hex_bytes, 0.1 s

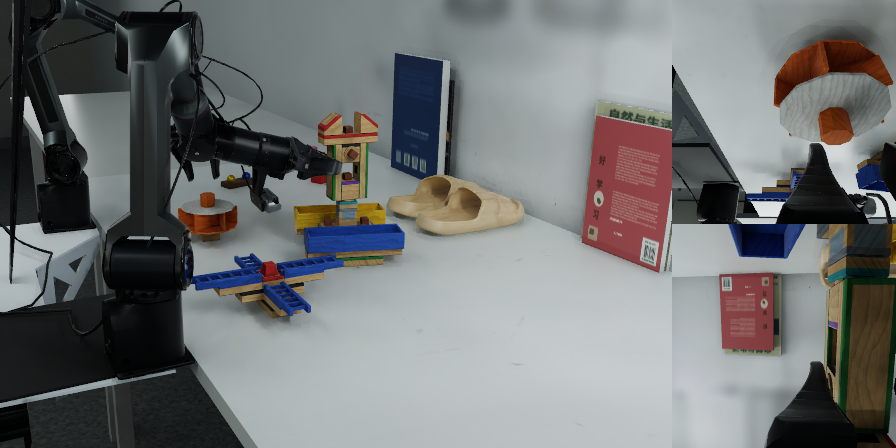R -10 294 1243, 90 26 34, -35 1 93, 47. L -235 334 1337, 21 87 -44, 90 0 44, 40. Camera 451, 0 30 95, 100 -1 0

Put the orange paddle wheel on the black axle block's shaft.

80180282080080080085D800800800800800800997
